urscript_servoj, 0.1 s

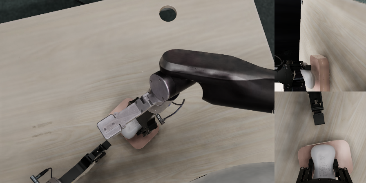R joints 49 26 -84 -87 1 33 54, 306 21 62, -12 35 -93, 94 33 0, 43. L joints 19 42 28 -87 85 -26 23, 257 120 55, 46 -80 -38, -19 34 -92, 54. Camera 155 54 1092, 22 -5 -98, -24 -97 0
servoj([0.8566, 0.4527, -1.4697, -1.5197, 0.0261, 0.5829, 0.9395]) # right
rq_move(96) # right
servoj([0.3400, 0.7262, 0.4868, -1.5165, 1.4854, -0.4518, 0.3990]) # left
rq_move(56) # left

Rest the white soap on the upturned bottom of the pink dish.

servoj([0.8486, 0.4434, -1.4726, -1.5030, 0.0229, 0.5716, 0.9319]) # right
rq_move(147) # right
rq_move(54) # left
